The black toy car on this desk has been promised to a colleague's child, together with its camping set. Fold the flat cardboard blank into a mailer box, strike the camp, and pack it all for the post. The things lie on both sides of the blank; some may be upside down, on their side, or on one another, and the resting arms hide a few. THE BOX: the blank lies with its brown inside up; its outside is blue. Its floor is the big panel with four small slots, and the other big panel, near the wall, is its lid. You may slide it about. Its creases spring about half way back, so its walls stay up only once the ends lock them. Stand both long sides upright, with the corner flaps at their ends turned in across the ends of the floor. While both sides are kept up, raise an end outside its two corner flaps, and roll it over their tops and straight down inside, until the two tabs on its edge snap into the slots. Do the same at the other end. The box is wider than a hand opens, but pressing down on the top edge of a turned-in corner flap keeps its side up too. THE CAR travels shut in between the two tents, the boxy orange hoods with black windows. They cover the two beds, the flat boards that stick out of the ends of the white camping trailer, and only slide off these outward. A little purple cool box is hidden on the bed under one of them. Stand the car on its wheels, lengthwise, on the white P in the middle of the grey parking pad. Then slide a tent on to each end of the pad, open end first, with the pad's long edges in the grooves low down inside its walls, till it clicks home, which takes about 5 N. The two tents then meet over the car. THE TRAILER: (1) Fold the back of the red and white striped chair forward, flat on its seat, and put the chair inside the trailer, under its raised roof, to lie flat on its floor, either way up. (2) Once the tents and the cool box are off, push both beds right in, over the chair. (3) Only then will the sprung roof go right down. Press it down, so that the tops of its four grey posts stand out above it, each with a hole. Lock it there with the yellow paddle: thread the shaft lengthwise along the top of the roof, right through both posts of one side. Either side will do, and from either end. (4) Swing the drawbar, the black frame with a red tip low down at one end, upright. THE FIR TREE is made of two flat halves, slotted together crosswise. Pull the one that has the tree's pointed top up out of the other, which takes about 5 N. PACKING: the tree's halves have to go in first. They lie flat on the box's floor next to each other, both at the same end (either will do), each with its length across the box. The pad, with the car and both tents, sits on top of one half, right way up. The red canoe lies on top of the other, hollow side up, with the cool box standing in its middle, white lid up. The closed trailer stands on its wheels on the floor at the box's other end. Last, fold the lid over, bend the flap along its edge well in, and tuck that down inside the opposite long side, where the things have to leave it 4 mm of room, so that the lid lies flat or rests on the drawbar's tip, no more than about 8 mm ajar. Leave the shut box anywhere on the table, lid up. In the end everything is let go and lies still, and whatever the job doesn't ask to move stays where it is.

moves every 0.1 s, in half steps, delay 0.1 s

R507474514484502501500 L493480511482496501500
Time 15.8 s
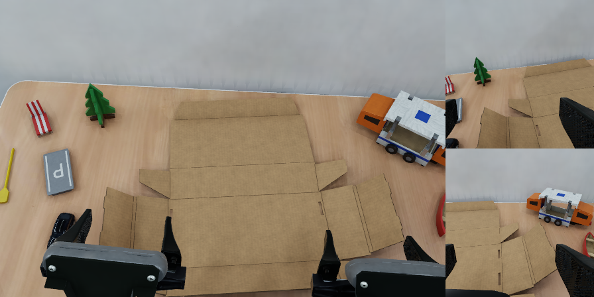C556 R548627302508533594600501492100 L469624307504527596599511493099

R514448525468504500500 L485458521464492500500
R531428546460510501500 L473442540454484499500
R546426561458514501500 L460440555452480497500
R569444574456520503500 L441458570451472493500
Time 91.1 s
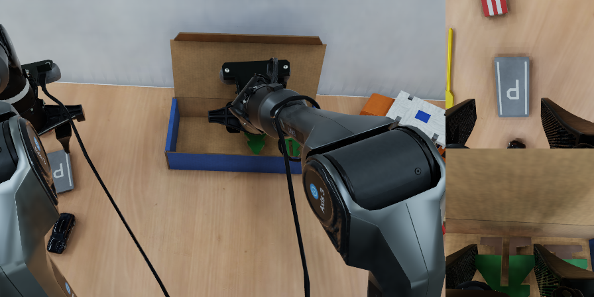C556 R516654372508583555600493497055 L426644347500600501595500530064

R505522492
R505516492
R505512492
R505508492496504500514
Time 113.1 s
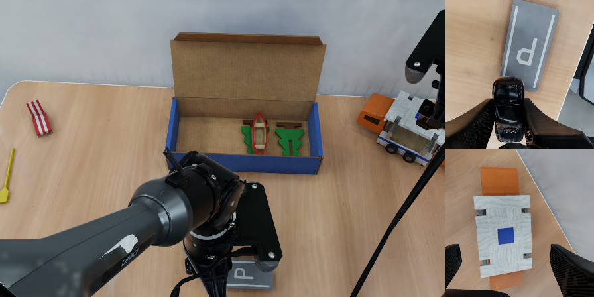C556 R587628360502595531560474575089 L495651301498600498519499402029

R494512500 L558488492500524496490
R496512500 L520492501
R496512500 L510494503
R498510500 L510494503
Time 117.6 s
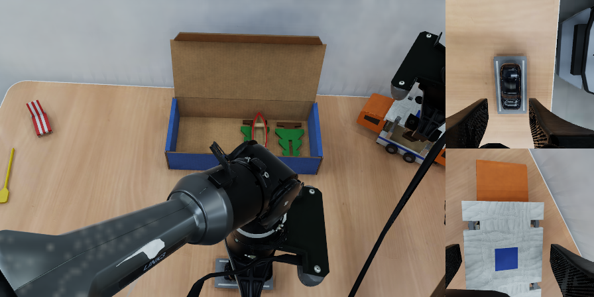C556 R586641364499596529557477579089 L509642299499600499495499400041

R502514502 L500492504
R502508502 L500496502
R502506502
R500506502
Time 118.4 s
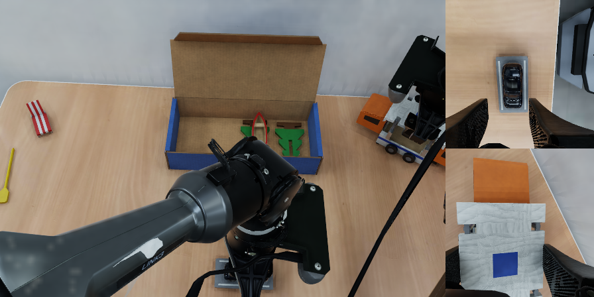C556 R586643364499596529556476579073 L509641299500600500495500400041

R500502500500500500460
R500502500500500500460
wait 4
L481498515496456496500
L464496530492414495500
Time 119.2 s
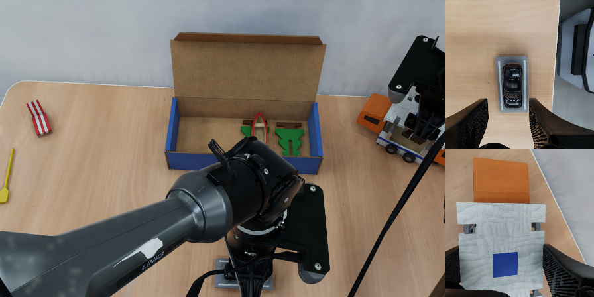C556 R586643364499596530556476579073 L509641300500600500497500400041

R500440500514502495490 L453494539489382491511
R500378500527504490490 L453492539487370489511
R500328500539506485490 L453492539485368489505
R500296506549506481490 L453494539485370489500
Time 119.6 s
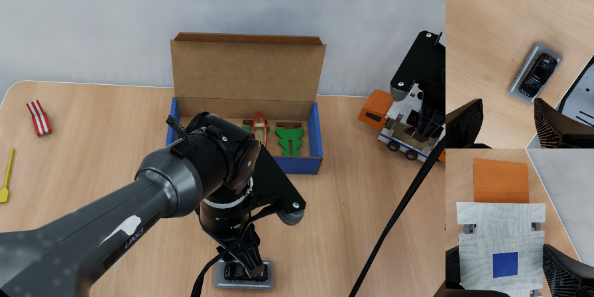C556 R586636363501594534556471578073 L500640307504600497555495417051

R469322492541500485490 L453494539485370489508
R438358478529492490490 L453496539483372489508
R391414459512480495490 L453498539481372489500
R358454443500472500490 L453500539479374489500
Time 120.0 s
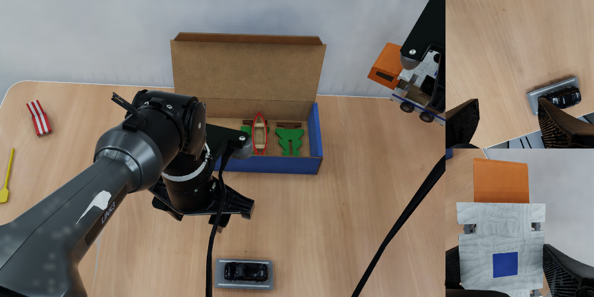C556 R582613362507586551553453571073 L492638313511599497594489467058

R339476431492468503490 L455500539479376487507
R337482427490466503490 L455500539479378487507
R341480427492466501490 L455498539479380485500
R343478426494466500490 L455498539477382486500
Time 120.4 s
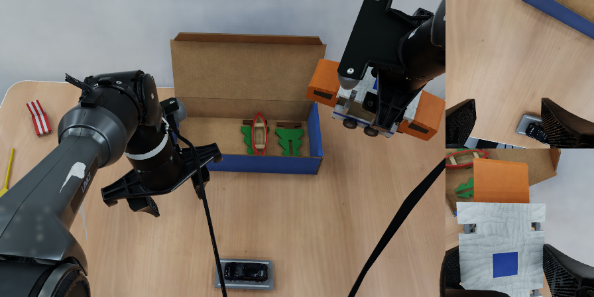C556 R555610353495588548539458582073 L483637320518598498592484536064

R345478426492466501490 L455498539477384484508
R345478426492466501490 L455500541477386484508
R355490432492470501490 L455500541477388482500
R365502435490472501490 L455500541477390482500
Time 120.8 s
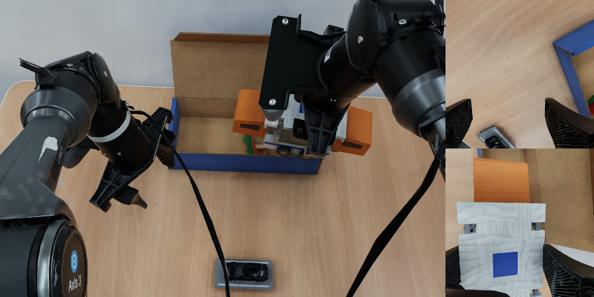C556 R527609342484591540520464591073 L474636327524597502549486586071

R407546454490482499490 L474500526483426485500
R444586472488488495490 L491504513489460491500
R479632491487496491490 L504506502494488494500
R494654506487498491490 L508506499496494494500
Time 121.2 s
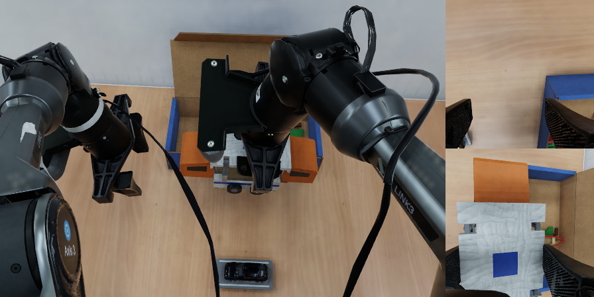C556 R507620331479594527505474596073 L468635332528596507504492600071

R501598512496502494490 L508506499496496496500
R501538514 L508506499496496496500
R501492516508500501490 L504504500
R499480516510500501490 L504502500
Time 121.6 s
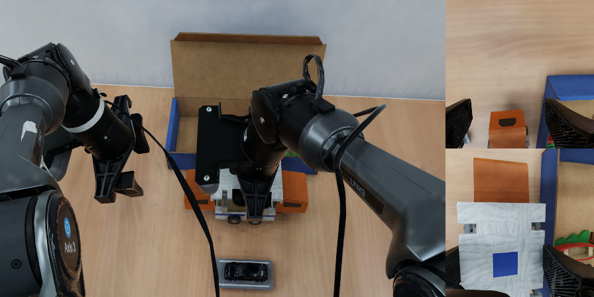C556 R507639330483597520505481598073 L468636332529596506502493600071

R501482512508500499490
R501482510506500500490
R501484510506500500490
R501484508
